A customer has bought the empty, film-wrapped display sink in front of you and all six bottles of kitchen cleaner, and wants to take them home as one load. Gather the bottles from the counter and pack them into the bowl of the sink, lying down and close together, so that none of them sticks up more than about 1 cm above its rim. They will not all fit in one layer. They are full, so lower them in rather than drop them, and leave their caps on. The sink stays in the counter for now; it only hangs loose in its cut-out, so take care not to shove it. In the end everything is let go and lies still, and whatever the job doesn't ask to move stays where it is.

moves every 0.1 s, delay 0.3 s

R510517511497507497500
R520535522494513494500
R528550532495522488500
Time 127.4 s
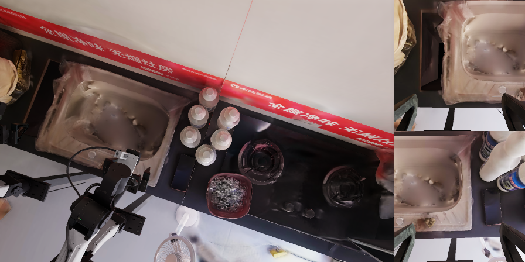C584 R442705246516587546595500468098 L335709283514589543595499470098

R534554537498529482500
R536545536505534476500
R537534535511537471500
R534524530518538469500
R531519526522537468500
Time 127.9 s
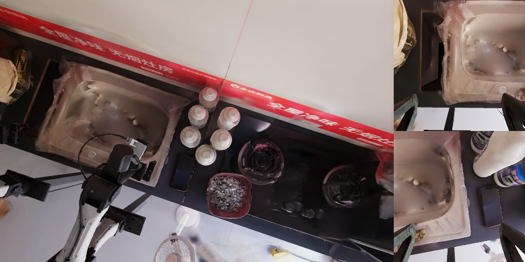C584 R447724254529590533588489455098 L335709283514589543595499470098

R526513520527536469500
R522509517531534469500
R517506512534532471500
R514504509537530472500
R515502506537527475500
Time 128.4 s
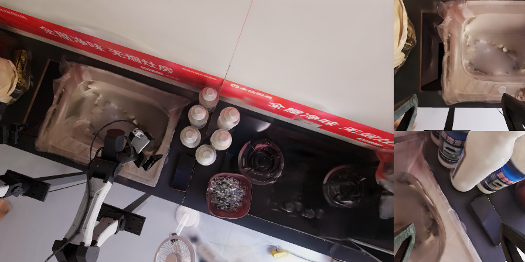C584 R454741263566571526559472425098 L335709283514589543595499470098

R516502504536525477500
R524500506528518484500
R531500510521512491500
R525494508514507494500
R517492504509505496500
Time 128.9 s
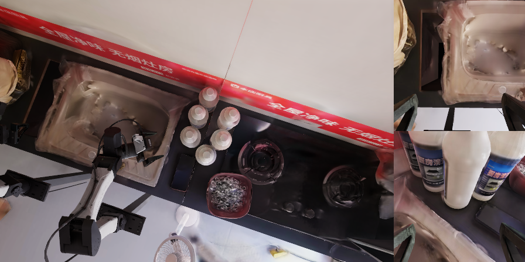C584 R458750266588542522529487405098 L335709283514589543595499470098

R505494503504502497500
R500498501
hold
hold
hold
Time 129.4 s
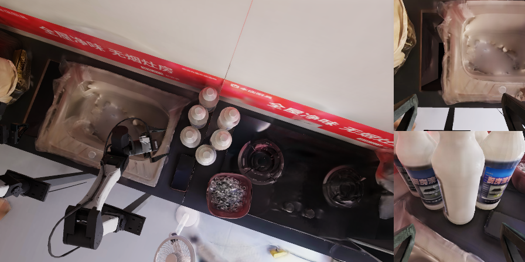C584 R465749268592534520521502402098 L335709283514589543595499470098

R514501501499501497500
R528501504498501497500
R540501508499501497500
R548499511500501497500
R546497517502499497500
R543494520504497497500
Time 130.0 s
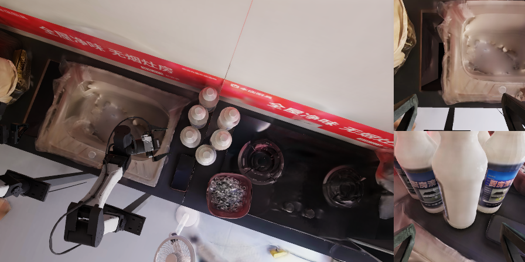C584 R469750268593533519520500402098 L335709283514589543595499470098

R534494518504496497500
R527494516503496498500
R520494514503496498500
R518494513503497498500
R513494510503498499500
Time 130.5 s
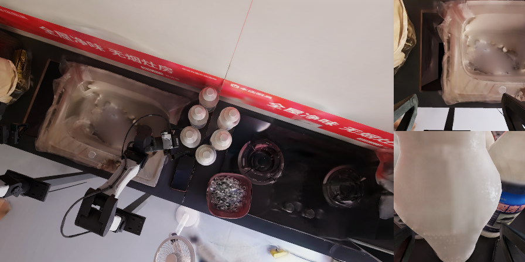C584 R487753270594531516518498402098 L335709283514589543595499470098

R509495508
R506495506502499499462
R505495505502499499462
R505495505502499499480
R505496505502499500483
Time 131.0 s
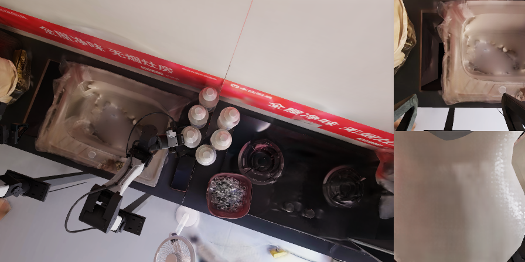C584 R490752273594530518519499402089 L335709283514589543595499470098

R505496505502499500484
R505496505502499500484
R504461504507500497490
R503427502512501494490
R499397498515503492490
R496368494520505489490
R487371500516502491490
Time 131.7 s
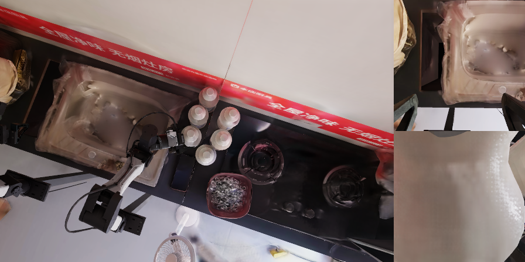C584 R490752273593532518520498402078 L335709283514589543595499470098

R476390504509497495490
R464424507497491501490
R458452509487486506490
R455479515479481511490
R453491521477477514490
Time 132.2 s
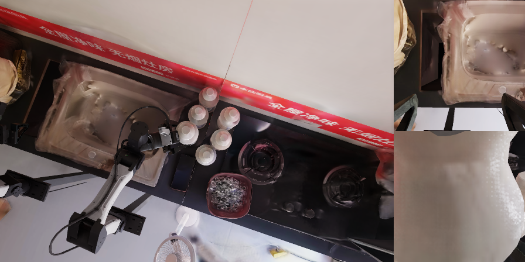C584 R484723275591532524526498404078 L335709283514589543595499470098

R449490522479474516490
R446490521481473517490
R440490515483472519490
R437488511485472520490
R433489507486472523490
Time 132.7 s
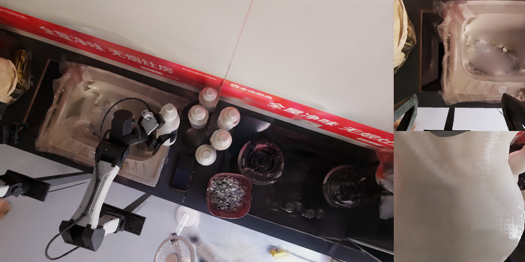C584 R466726282573559533554478419078 L335709283514589543595499470098

R430492503486472525490
R429502499484473527490
R428511495483474528490
R443526496485481523490
R458536499488486518490
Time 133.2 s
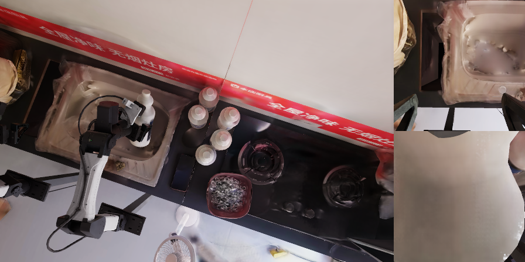C584 R438730286532589533587486453078 L335709283514589543595499470098

R480531500493493510490
R496524501497497504490
R501508503
R501495506505499500490
R501488507506500500490
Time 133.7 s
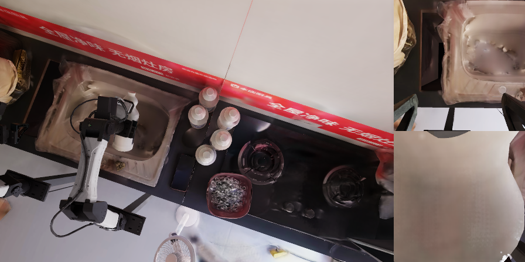C584 R423747284507599515595498469078 L335709283514589543595499470098

R500487505506500500490
R500488503505500500490
R500488502504500500490
R500488502504500500490
R500487502504500500490
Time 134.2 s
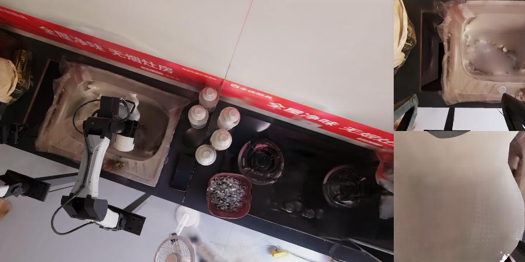C584 R423749285507599516595498470078 L335709283514589543595499470098

R497497496498501505490
R494507491492502509490
R496525492489501510490
R499537494488501509490
R502539496489500508490
R503540495489500507490
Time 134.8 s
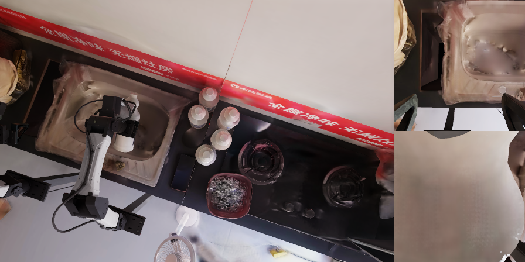C584 R423753284503599511595501469078 L335709283514589543595499470098

R505536498491499506490
R507532500491499506490
R507529497489499506490
R508527494487499506490
R508527491486499507490
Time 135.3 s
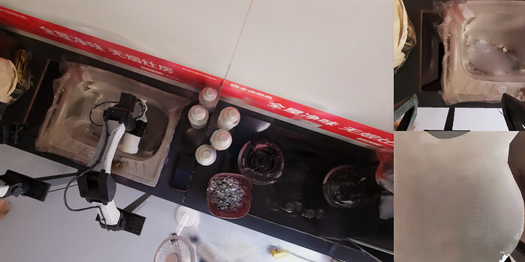C584 R425774283495600493595502467078 L335709283514589543595499470098

R506527486484499507490
R503522482485500507490
R501516480486500507490
R499506481488500506490
R498500484489500506490
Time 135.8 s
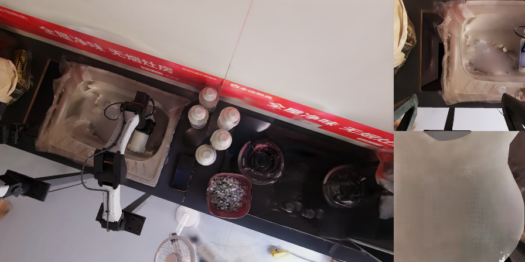C584 R430795284490597478594502467078 L335709283514589543595499470098

R497492485491499505490
R495487484492500505490
R494483483492500504490
R494482483492500504490
R494482483492500504490
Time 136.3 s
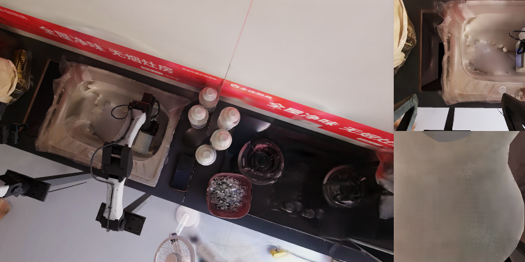C584 R432803283488596473594503467078 L335709283514589543595499470098

R494482483492500504490
R494482483492500504490
R494482483492500504490
R494482484493500504490
R495484486494500503490
R496486488495500503490
R497487490495501502490
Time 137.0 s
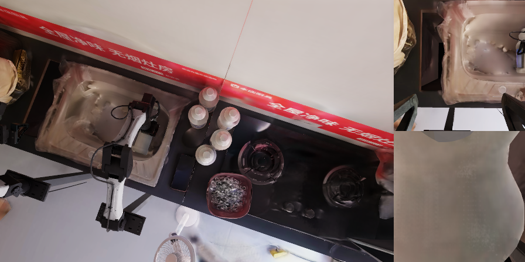C584 R431802282487595471595503468078 L335709283514589543595499470098

R498487490496501502490
R498487491496501501490
R497488490496500501490
R497488490496500501490
R497488490496500501490
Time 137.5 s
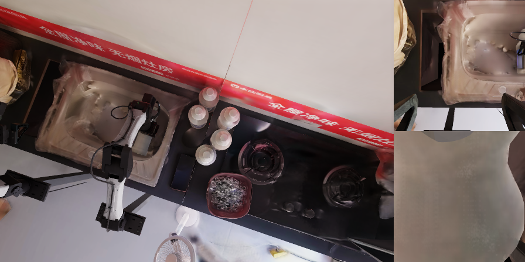C584 R431801281486594470594504468078 L335709283514589543595499470098

R502494496498500498490
R507501502500500494490
R508506505501500493490
R508510507501500493490
R506509505501500495514
R505508502499501496509
R504508501499501497506
R503509499499501497500
R502512496498501497500
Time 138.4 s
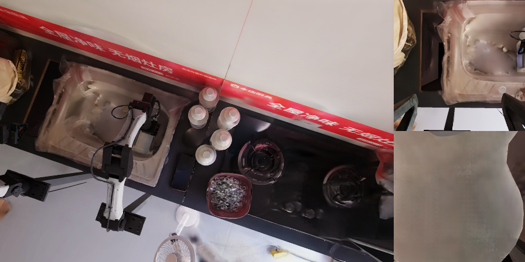C584 R433802283489595472595502468084 L335709283514589543595499470098

R502512495497501498500
R502512495497501498500
R502491496503501496500
R502471498508501494500
R502446498513501493500
R504428506518502491500
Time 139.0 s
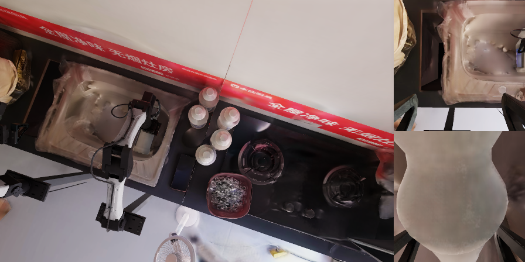C584 R433801284490596473595501468086 L335709283514589543595499470098

R503423504518502492513
R501428495513502493513
R505437497515502490507
R510442503519503487500
R522462511523505481500
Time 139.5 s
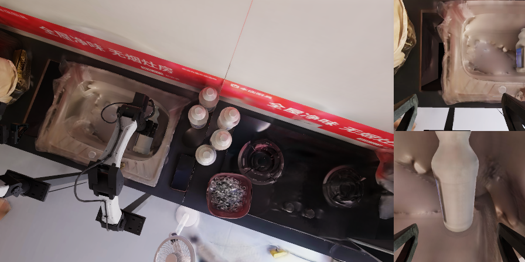C584 R433774283495599491595502468094 L335709283514589543595499470098

R533479520527507476500
R539499526527509473500
R543508531528511472500
R545507534530512472500
R545500534532513472500
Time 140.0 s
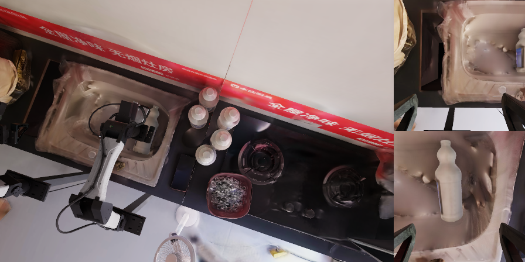C584 R439753281515597516593492465098 L335709283514589543595499470098

R543492532534514473500
R541486529535515474500
R538482523535516475500
R537478518536516476500
R534474512536516477500
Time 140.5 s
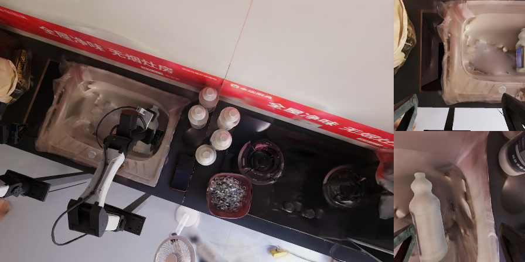C584 R449760284540585534586477455098 L335709283514589543595499470098

R533470507537516478500
R531464501538516479500
R529461496539516480500
R526459491538516481500
R524459488538515482500
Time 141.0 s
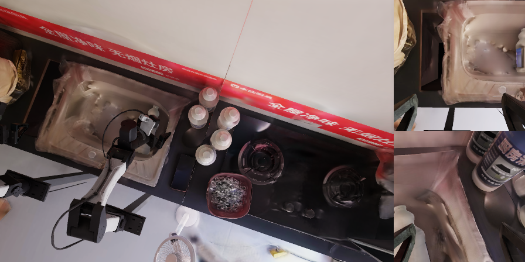C584 R459761284565559548572474436098 L335709283514589543595499470098

R524465485536515484500
R525472482534514485500
R531474498530510488500
R534476513525506491500
R525475515520503493500
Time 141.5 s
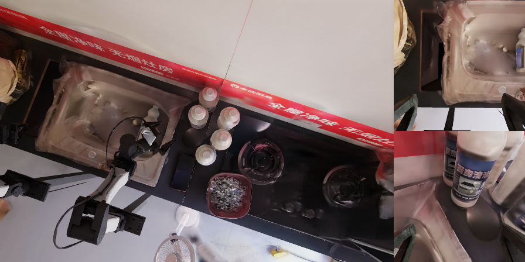C584 R466755279578533553560484421098 L335709283514589543595499470098

R513475514517501494500
R503483507512500495500
R500491503509500497500
R500494503507500497500
R500495502507500498500
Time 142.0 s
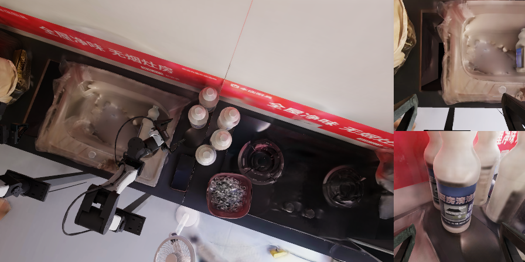C584 R476750281584518551553495415098 L335709283514589543595499470098

R500495502507500498500
R500495502507500498500
R500495501507501498500
R501495501507501498500
R501495501507501498500
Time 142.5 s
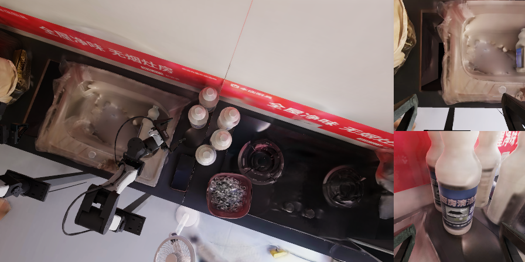C584 R476749281584517552553496416098 L335709283514589543595499470098

R501495501507501498500
R500495501507501498500
R500495501507501498500
R501495501507501498500
R501495501506501498500
R500495501506501498500
R500495500506501498500
R500495500506501498500
